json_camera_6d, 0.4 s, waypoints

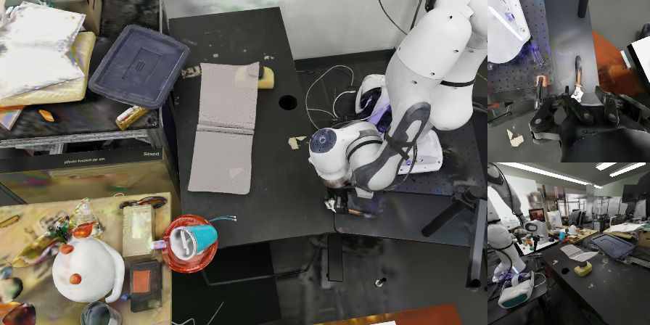R 320 118 1237, 37 50 78, -23 87 -44, 66. Camera 1252, 0 -46 -89
{"arm": {"position": [0.320, 0.118, 1.237], "rotation": [0.900, 0.013, -0.436, -0.227, 0.868, -0.442], "gripper": 0.066}}

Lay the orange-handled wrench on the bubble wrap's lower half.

{"arm": {"position": [0.346, 0.149, 1.283], "rotation": [0.903, 0.002, -0.431, -0.216, 0.868, -0.448], "gripper": 0.064}}
